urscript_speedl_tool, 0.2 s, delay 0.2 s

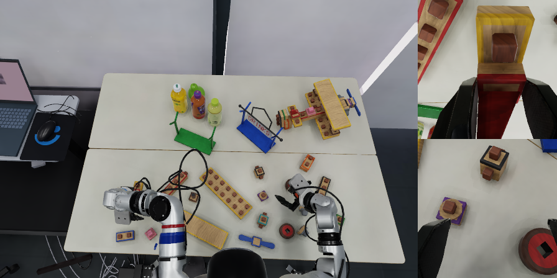R 258 971 281, -53 65 54, 72 1 69, 81. L -275 946 255, 7 94 34, -99 3 11, 31. Camera 1048, -1 90 44, 100 2 0

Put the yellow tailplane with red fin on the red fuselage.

speedl(in_tool([0.000, 0.000, 0.000, 0.00, 0.00, 0.00]), a=5) # right
rq_move(1) # right
speedl(in_tool([-0.053, -0.116, -0.001, -0.21, -0.02, -0.64]), a=5) # left
rq_move(204) # left
